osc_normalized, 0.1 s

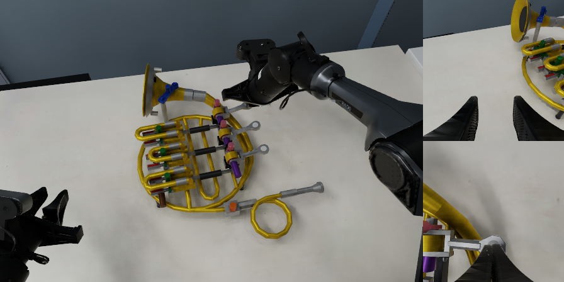R 484 -136 128, 38 15 -91, 8 -99 -13, 0. L 282 261 196, 86 -28 -42, -31 -95 0, 31. Camera -5 37 736, 54 -9 -83, -17 -99 0

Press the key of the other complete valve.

[-0.029, 0.000, -0.006, 0.000, 0.000, 0.000, 1.00, 0.000, 0.000, 0.000, 0.000, 0.000, 0.000, 0.37]
